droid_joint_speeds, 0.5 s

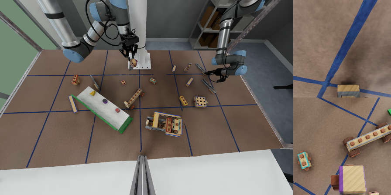R joints 17 -46 131 -124 91 48, 296 -60 306, 20 11 -97, 50 -87 1, 31. L joints -62 -76 -85 -86 -156 -17, 218 764 35, -59 -23 -78, 35 -94 1, 46. Camera 857 1 809, -41 7 -91, 6 100 5

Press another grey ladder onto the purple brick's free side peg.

[0.00, 0.00, 0.00, 0.00, 0.00, 0.00, 1.00, 0.02, 0.01, 0.01, -0.07, -0.01, -0.05, 0.47]
